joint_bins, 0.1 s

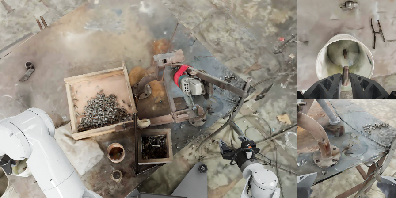R joints -119 -80 125 -135 -1 49 49, 350 -297 166, 77 25 -59, 28 -96 -4, 79. L joints -39 -60 150 -93 -85 -37 -29, 164 598 144, -7 0 -100, -81 -58 6, 9. Camera 64 46 1267, 37 2 -93, 11 -99 2

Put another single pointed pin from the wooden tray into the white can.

128 128 128 128 128 128 128 255 146 138 113 136 128 134 139 0
